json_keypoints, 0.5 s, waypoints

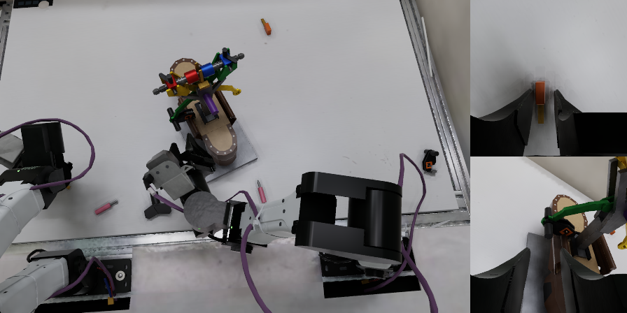R 244 71 137, 94 34 1, 31 -86 41, 36. L 231 391 31, 36 62 -70, 87 -50 1, 26. Camera -30 -28 804, 33 -1 -94, -7 -100 -1
{"right": {"points": [131.7, 29.3, 135.5, 235.7, 94.7, 125.7, 253.0, 46.6, 148.8]}, "left": {"points": [187.2, 316.9, 115.1, 250.5, 379.4, 31.4, 211.1, 402.1, 30.8]}}

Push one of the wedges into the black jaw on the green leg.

{"right": {"points": [130.8, 30.8, 135.3, 235.2, 95.6, 126.1, 252.2, 47.0, 149.1]}, "left": {"points": [180.7, 316.0, 107.7, 244.2, 378.2, 23.8, 204.7, 401.2, 23.5]}}
